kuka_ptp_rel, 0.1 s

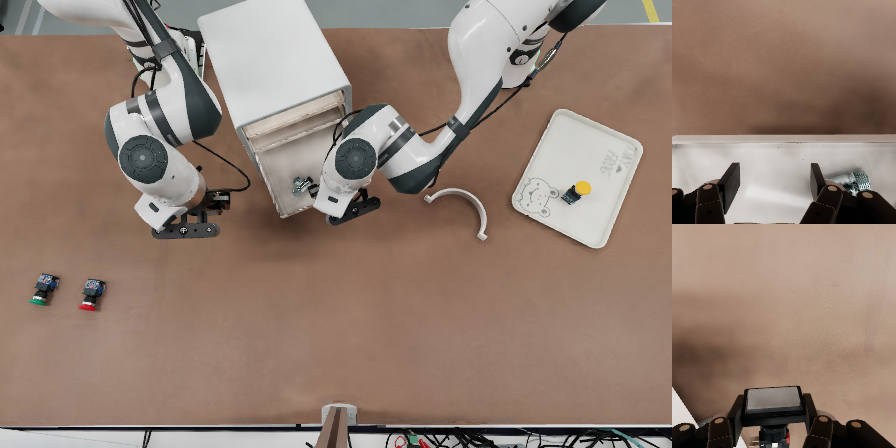R joints 19 16 4 -108 -1 115 22, 521 -294 185, -16 -7 -98, 6 -100 6, 53. L joints -27 43 -24 -84 -1 117 -68, 440 -6 123, -29 -15 -95, 40 -92 2, 63. Camera 867 25 1045, -33 -2 -94, 0 100 -3

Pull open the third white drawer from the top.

R: GRIP(13.3)
L: PTP_REL {A1 -0.44, A2 -1.21, A3 0.05, A4 -0.41, A5 -0.05, A6 -0.39, A7 -0.66}
L: GRIP(62.4)
